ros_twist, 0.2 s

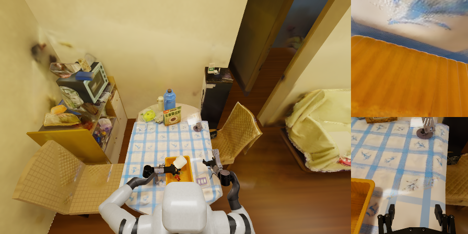R 454 -246 166, 79 16 -59, 18 -98 -2, 71. L 412 -11 106, 18 -93 -32, 93 26 -25, 7. Camera -78 46 1254, 68 -3 -74, -3 -100 1

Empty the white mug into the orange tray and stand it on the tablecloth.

right_twist: {linear: {x: 0.000, y: 0.000, z: 0.000}, angular: {x: 0.00, y: 0.00, z: 0.00}}
right_gripper: {position: 0.071}
left_twist: {linear: {x: 0.001, y: 0.002, z: -0.001}, angular: {x: 0.00, y: 0.00, z: 0.00}}
left_gripper: {position: 0.000}
